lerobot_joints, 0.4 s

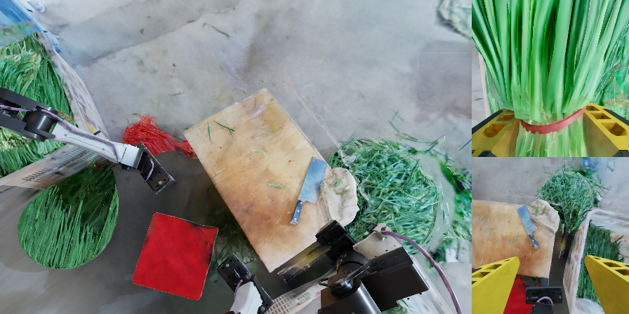R joints -12 76 98 -82 -5 -11, 276 -325 311, 51 -2 -86, 0 -100 3, 94. L joints 125 133 116 -54 9 45, -281 730 74, -6 36 -93, 97 -18 -13, 53. Camera 105 -113 898, 19 21 -96, 75 -66 0
{"right_j1.pos": -12.1, "right_j2.pos": 76.1, "right_j3.pos": 98.2, "right_j4.pos": -82.2, "right_j5.pos": -5.0, "right_j6.pos": -11.4, "right_grip.pos": 100, "left_j1.pos": 124.7, "left_j2.pos": 132.6, "left_j3.pos": 116.5, "left_j4.pos": -54.2, "left_j5.pos": 8.9, "left_j6.pos": 45.0, "left_grip.pos": 56}

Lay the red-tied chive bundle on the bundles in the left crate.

{"right_j1.pos": -12.1, "right_j2.pos": 76.1, "right_j3.pos": 98.2, "right_j4.pos": -82.2, "right_j5.pos": -5.0, "right_j6.pos": -11.4, "right_grip.pos": 100, "left_j1.pos": 125.5, "left_j2.pos": 134.5, "left_j3.pos": 117.7, "left_j4.pos": -54.0, "left_j5.pos": 20.8, "left_j6.pos": 44.3, "left_grip.pos": 14}
